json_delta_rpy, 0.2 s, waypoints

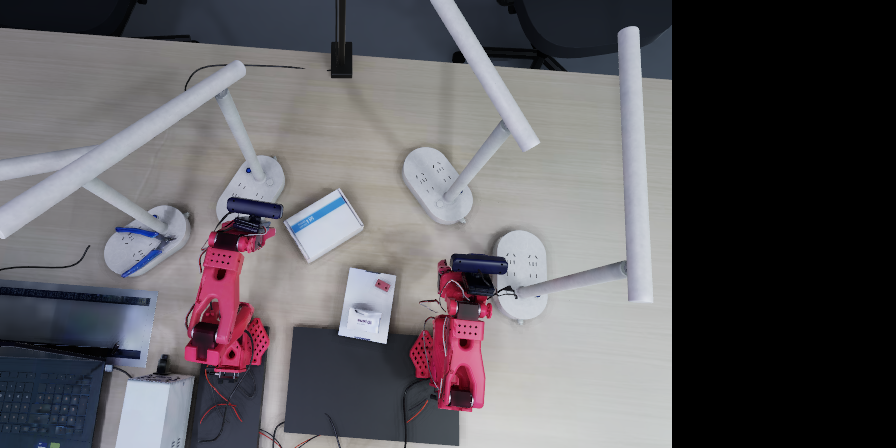R 149 -191 81, 59 -3 -80, 3 -100 6, 15. L 187 168 104, 38 -2 -93, 9 100 2, 39. Camera -1 1 885, 26 2 -97, 7 -100 -1

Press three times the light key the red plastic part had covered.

{"right": {"position": {"x": -6.8, "y": -50.6, "z": -6.1}, "rotation": {"roll": 0.8, "pitch": -0.4, "yaw": -17.7}, "grip": 0.04}, "left": {"position": {"x": 0.1, "y": 0.0, "z": 0.0}, "rotation": {"roll": 0.0, "pitch": -0.1, "yaw": 0.0}, "grip": 0.35}}
